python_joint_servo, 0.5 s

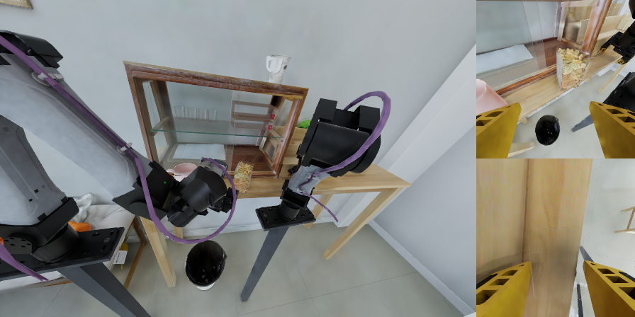R joints -44 55 16 -24 5 44, 138 -464 14, 26 -38 -89, -96 -7 -26, 67. L joints -99 97 39 18 -56 -35, 79 -69 97, 75 -56 -36, -59 -80 0, 92. Camera -246 -9 409, 81 -28 -52, -24 -96 13
right.servo_j([-0.764, 0.966, 0.286, -0.420, 0.096, 0.768])
right.gripper.move(0.067)
left.servo_j([-1.721, 1.694, 0.686, 0.316, -0.973, -0.603])
left.gripper.move(0.092)

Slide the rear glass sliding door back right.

right.gripper.move(0.082)
left.servo_j([-1.721, 1.693, 0.686, 0.317, -0.973, -0.603])
left.gripper.move(0.093)
